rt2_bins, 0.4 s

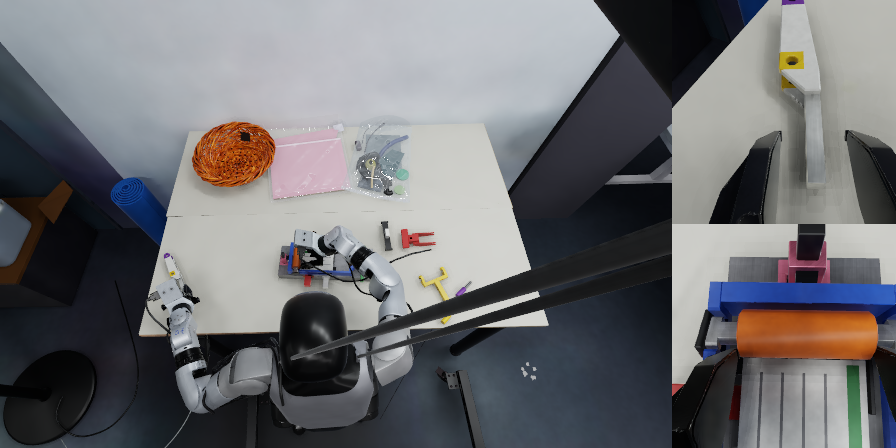R 341 63 65, 3 68 -74, 100 -5 -1, 65. L 263 430 46, 78 38 -50, 44 -90 0, 30. Camera -104 -33 1046, 49 -1 -87, -5 -100 -2

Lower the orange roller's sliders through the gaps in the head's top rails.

0 129 130 133 132 127 129 90 128 128 128 128 128 128 158
